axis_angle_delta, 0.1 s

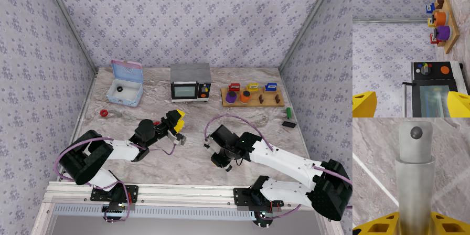R 145 -140 73, 18 20 -96, 76 -65 0, 24. L 282 20 172, 60 -80 -5, -4 3 -100, 62. Camera -167 13 906, 53 4 -85, 3 -100 -2

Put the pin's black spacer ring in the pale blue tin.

right position: 1.7 0.8 1.7; rotation: 0.57 0.14 -0.81 11.2; gripper: 1.2
left position: -0.2 0.6 1.9; rotation: -0.74 -0.62 0.26 4.7; gripper: 6.2
